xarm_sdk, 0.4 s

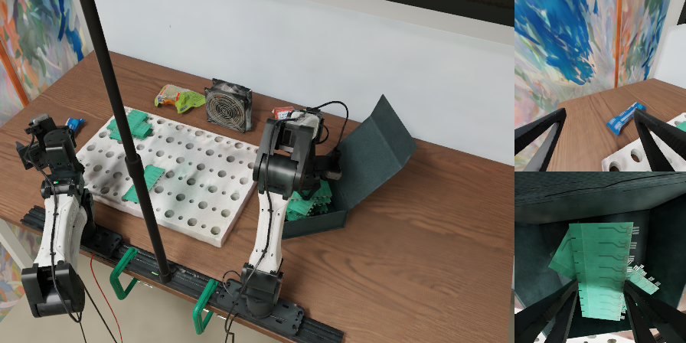R 351 -232 74, 2 -10 -99, -86 -50 4, 59. L 121 445 207, 36 93 -6, 93 -36 -6, 91. Camera -445 -429 1050, 61 26 -75, 40 -92 1
right.set_servo_cartesian([351.0, -232.3, 73.6, 177.9, -5.4, -59.6])
right.set_gripper_position(555)
left.set_servo_cartesian([121.1, 444.7, 207.3, -135.4, -84.9, 24.2])
left.set_gripper_position(849)

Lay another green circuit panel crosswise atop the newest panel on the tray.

right.set_servo_cartesian([342.5, -220.6, 114.9, 176.6, -5.0, -57.8])
right.set_gripper_position(451)
left.set_servo_cartesian([121.2, 444.7, 207.5, -135.4, -85.0, 24.2])
left.set_gripper_position(850)
